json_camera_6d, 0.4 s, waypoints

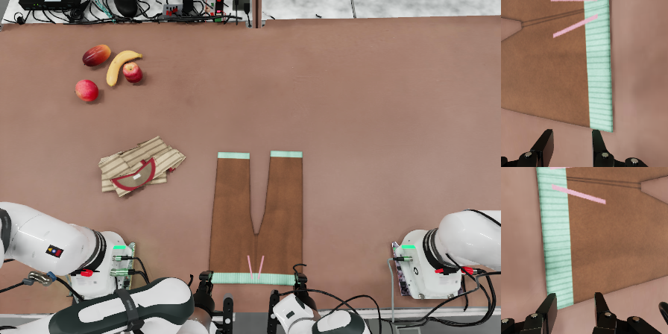R 144 353 916, 5 -19 98, 5 -98 -19, 40. L -124 341 900, 5 -18 98, -5 98 19, 39. Camera 1036, -2 -36 -93
{"right": {"position": [0.144, 0.353, 0.916], "rotation": [-0.998, -0.056, 0.038, 0.048, -0.980, -0.193], "gripper": 0.040}, "left": {"position": [-0.124, 0.341, 0.900], "rotation": [0.998, 0.055, -0.042, -0.046, 0.981, 0.187], "gripper": 0.039}}

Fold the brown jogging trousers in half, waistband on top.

{"right": {"position": [0.146, 0.352, 0.914], "rotation": [-0.997, -0.059, 0.041, 0.050, -0.979, -0.196], "gripper": 0.040}, "left": {"position": [-0.122, 0.340, 0.899], "rotation": [0.998, 0.052, -0.043, -0.043, 0.981, 0.189], "gripper": 0.040}}
